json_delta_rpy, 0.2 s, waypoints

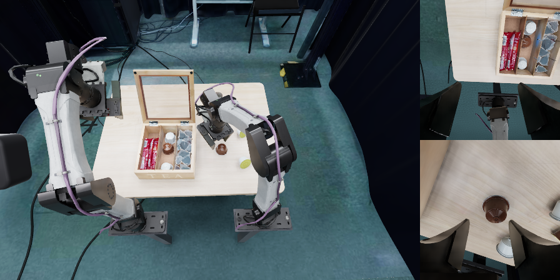R 304 -76 63, 14 12 -98, 56 -83 -2, 62. L 269 279 316, 47 2 -88, 3 -100 0, 87. Camera -143 -31 866, 50 -1 -87, -3 -100 0

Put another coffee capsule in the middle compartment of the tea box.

{"right": {"position": {"x": 5.6, "y": -10.6, "z": 2.6}, "rotation": {"roll": 1.5, "pitch": -3.2, "yaw": -4.7}}, "left": {"position": {"x": -0.2, "y": -0.1, "z": 0.2}}}
